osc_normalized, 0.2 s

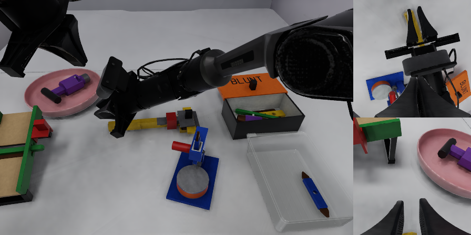R 420 134 71, 23 83 -50, 96 -12 24, 15. L 337 121 248, 32 -24 -92, 88 -29 38, 0. Camera -2 -16 427, 74 -4 -67, -5 -100 0

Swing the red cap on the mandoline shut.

[-0.001, 0.002, -0.002, 0.000, 0.000, 0.000, 0.69, 0.029, 0.118, -0.109, -0.027, 0.037, 0.089, 1.00]
